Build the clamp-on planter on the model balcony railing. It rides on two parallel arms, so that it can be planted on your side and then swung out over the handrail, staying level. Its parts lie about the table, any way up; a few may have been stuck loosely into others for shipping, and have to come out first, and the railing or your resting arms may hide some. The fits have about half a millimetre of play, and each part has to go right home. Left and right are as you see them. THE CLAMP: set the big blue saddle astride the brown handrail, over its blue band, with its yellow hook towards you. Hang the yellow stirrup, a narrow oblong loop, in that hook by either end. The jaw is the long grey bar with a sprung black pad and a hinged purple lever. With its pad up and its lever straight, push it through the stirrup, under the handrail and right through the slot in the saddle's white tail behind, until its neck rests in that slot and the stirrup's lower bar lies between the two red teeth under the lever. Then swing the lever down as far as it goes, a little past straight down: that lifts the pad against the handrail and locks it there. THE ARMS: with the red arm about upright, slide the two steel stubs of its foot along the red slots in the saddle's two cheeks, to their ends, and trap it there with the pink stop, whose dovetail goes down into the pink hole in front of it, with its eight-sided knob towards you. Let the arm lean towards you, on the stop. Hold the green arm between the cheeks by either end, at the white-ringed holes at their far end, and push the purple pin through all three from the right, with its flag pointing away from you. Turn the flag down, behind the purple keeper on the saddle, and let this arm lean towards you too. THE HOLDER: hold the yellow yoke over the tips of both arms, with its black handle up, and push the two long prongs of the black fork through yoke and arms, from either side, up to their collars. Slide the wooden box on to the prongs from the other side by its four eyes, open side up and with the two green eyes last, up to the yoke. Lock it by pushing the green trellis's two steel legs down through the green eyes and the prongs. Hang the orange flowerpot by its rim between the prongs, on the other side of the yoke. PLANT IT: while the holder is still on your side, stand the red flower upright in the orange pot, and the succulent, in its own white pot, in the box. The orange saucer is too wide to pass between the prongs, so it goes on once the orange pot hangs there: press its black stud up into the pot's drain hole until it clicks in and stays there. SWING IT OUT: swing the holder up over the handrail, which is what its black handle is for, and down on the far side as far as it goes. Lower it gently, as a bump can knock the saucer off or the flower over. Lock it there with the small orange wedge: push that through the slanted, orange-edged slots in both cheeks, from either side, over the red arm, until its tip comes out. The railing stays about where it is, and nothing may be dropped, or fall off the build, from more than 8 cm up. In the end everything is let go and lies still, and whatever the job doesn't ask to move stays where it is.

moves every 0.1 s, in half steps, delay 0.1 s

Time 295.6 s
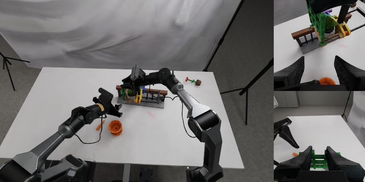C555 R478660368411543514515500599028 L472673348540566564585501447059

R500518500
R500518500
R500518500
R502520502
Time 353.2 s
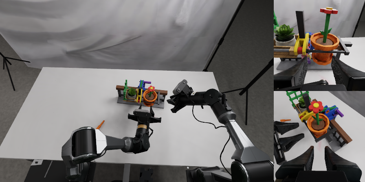C555 R540666348448573544568506573022 L511679347513523596599495487044

R626468453513586495500 L434422536503496503500
R621462456524582501500 L452458549502496502500
R615458456531578507500 L472490553
R594458464533564509500 L490508535
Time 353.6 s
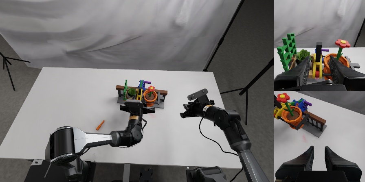C555 R559662340475571566594501534022 L502665353510519598599495491039

R576460472531550509500 L500510516
R548470486521530505500 L505510505
R526478496514514501500 L506510501
R512484501509506498500 L504510501
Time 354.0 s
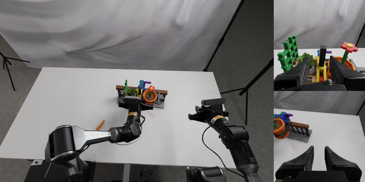C555 R569658336491562578600503509022 L501665357510519598599495491039

R508486502507504497500 L504510501
R507486504507502497500 L504510501
R503486503507500497500 L502508500
R502488502507500497500 L500506500
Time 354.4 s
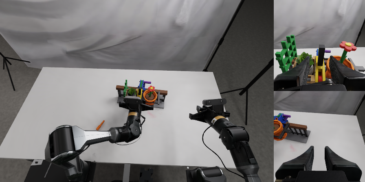C555 R570658336493561579600503507022 L502665356511520597599495489039

R502490500 L500504500
R502494500
hold
hold
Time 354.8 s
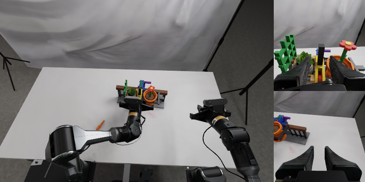C555 R571657336494559580600501507022 L502666356511520597599495489039

hold
L504500517500498508500
L507500530501496515500
L508500528501498515500
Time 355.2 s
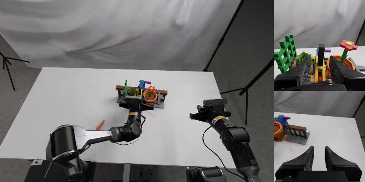C555 R571657336494559580600502507022 L502666358510520597599498490039

L506502526500498510500
L505502524
L505502524
L504500517
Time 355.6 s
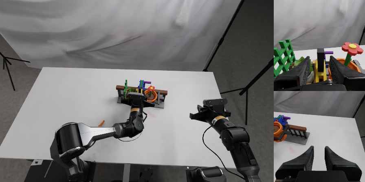C555 R571657336494559580600501507022 L503666362508521597600503491039

L505500513
L505500513
L504498517
L506498518
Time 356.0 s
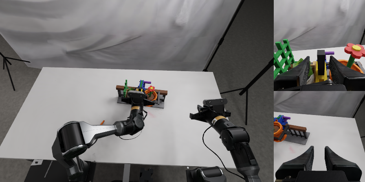C555 R571657336494559580600501507022 L503667365507522597600504492039

L505498513
L505496507502502500493
L503496503502502500493
L504494501
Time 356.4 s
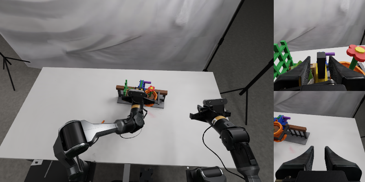C555 R571657336494559580600501507022 L504668367508521597600504491035

L504496501
L502496500
L502496500
L502496500500500498467
L502496500500500498467
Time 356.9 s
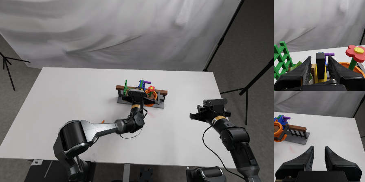C555 R571657336494559580600501507022 L504668367508521597599505491026

L500498500500500500482
L500498500500500500487
L500498500500500500487
L500498500500500500487
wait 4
L499490506
L500480510500500498490
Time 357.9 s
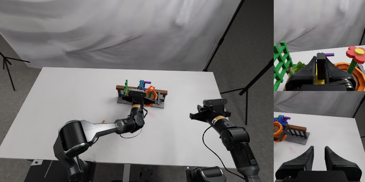C555 R571657336494559580600501507022 L504667367508521597599505490014

L501470515
L499460520501500496490
L500450527503500495490
L499442533504500493490
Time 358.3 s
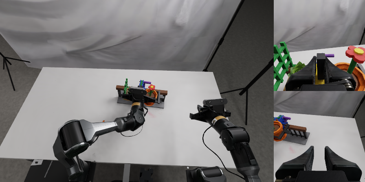C555 R571657336494559580600501507022 L504666369508524597599505490014

L500436543506500493490
L501436549506500493490
L504446556505500495490
L504458556503500497490
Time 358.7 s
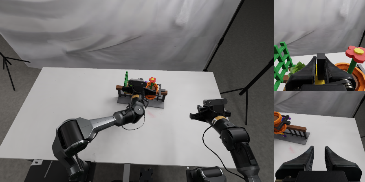C555 R571657336494559580600501507022 L505657375509522597600501490014

L503466560
L504472562
L506482563
L508488563
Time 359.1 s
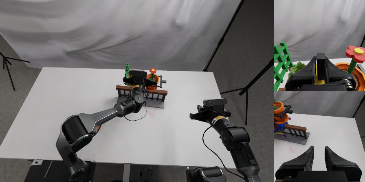C555 R571657336494559580600501507022 L506652386509521597600500491014

L508496563
L510502564
L511508560
L510514554
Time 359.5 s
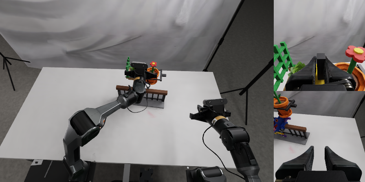C555 R571657336494559580600501507022 L507653397509521597600500491014

L510516545
L509516541
L509516533502502502490
L508514527
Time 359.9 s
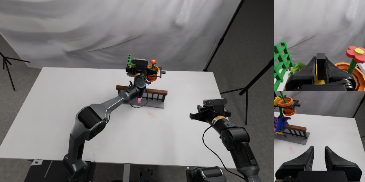C555 R571657336494559580600501507022 L508657406508522597600500492014

L507508516
L506506512
L506504510
L504504511
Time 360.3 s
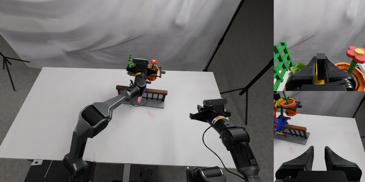C555 R571657336494559580600501507022 L509660409509522597600502491014

L503500507
L503500505
L503502507
L504504509
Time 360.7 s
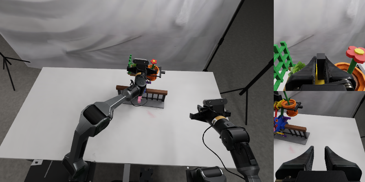C555 R571657336494559580600501507022 L509662411509522597600502491014

L503500505
L502494500
L502490498
L503488497
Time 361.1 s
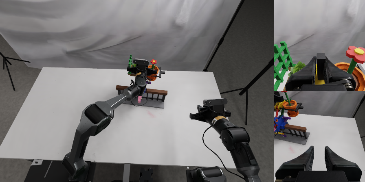C555 R571657336494559580600501507022 L509663412509522597600502491014

L503488497
L501488496
L501488496
L501490496
L503490497
L503490497
L501490496
L500492498
L500492498
L500494498
L500494498
L500496500
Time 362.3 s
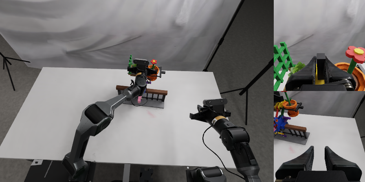C555 R571657336494559580600501507022 L510663412509522597600502490014

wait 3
L498502502
L500504502
L499508504502500502490
L499510504
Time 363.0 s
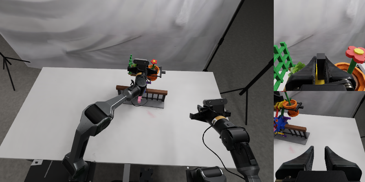C555 R571657336494559580600501507022 L510663412509521597599502490014

L501514506
L500518508
L500520508
L500522510
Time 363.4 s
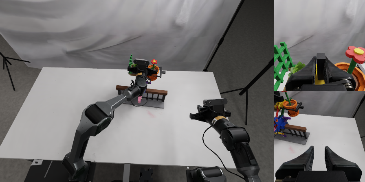C555 R571657336494559580600501507022 L510663412510520597599503490014

L500522510
L499522512
L499522512
L499520512
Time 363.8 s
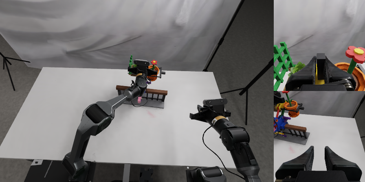C555 R571657336494559580600501507022 L510665412509521597599503490014

L499520512
L500520510
L500518510
L498516508
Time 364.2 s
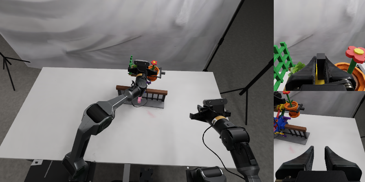C555 R571657336494559580600501507022 L510666413509520597599503490014

L498514508
L498514508
L498512508
L498514508
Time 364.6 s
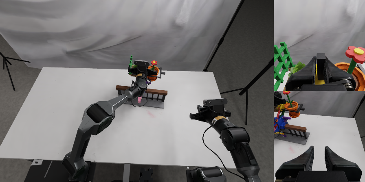C555 R571657336494559580600501507022 L510666413509520597599503490014

L499510506
L499508504
L502508502
L502506500
L502506500
L502504500
L502506500
L502504500
L500504500
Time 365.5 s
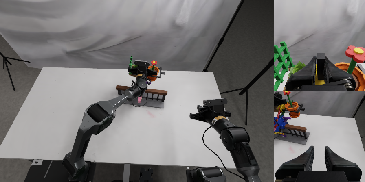C555 R571657336494559580600501507022 L510667414509521597599503490014

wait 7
L500502500498500500523
L500502500498500502523
L500502500500500502518
L498504500
